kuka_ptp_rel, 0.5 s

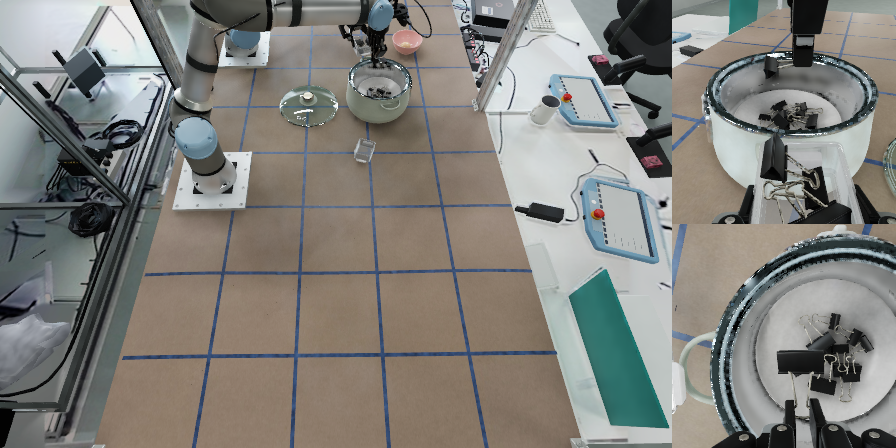R joints 115 -61 73 -103 -90 8, 574 41 188, -1 0 -100, 30 -96 0, 14. L joints -67 -102 -127 -51 28 102, 532 195 148, 27 -85 -46, -95 -30 0, 64. Camera 429 -1113 1015, 0 48 -88, 100 0 0

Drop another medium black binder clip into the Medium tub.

R: PTP_REL {A1 0.00, A2 0.06, A3 0.16, A4 -0.22, A5 0.00, A6 0.00}
R: GRIP(0.0)
L: GRIP(24.3)
